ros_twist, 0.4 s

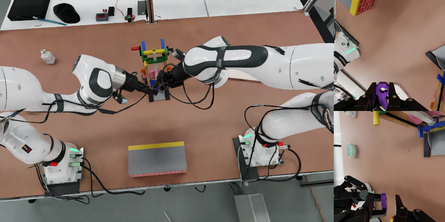R 219 -12 287, 0 71 -70, 2 -70 -71, 40. L 200 15 275, 3 -71 -70, 70 51 -50, 24. Camera -264 -18 1050, 42 -2 -91, -8 -100 -1

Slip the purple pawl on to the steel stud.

right_twist: {linear: {x: -0.001, y: 0.000, z: 0.001}, angular: {x: 0.00, y: 0.01, z: 0.01}}
right_gripper: {position: 0.000}
left_twist: {linear: {x: 0.000, y: 0.000, z: 0.000}, angular: {x: 0.00, y: 0.00, z: 0.00}}
left_gripper: {position: 0.000}
